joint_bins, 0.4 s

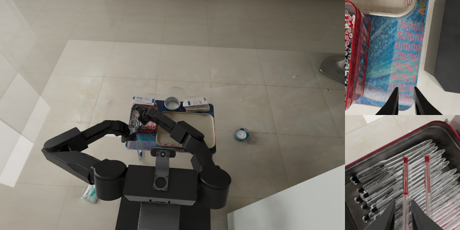R joints -53 -10 67 -50 -44 8 50, 509 205 49, 27 51 -82, 88 -47 -1, 19. L joints 51 -61 -73 107 59 -34 -51, 337 213 98, 7 -41 -91, -99 -17 0, 18. Camera -180 -43 1248, 52 2 -85, 7 -100 1

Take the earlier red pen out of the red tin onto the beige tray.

129 127 129 135 129 132 122 51 128 128 128 128 128 128 128 47
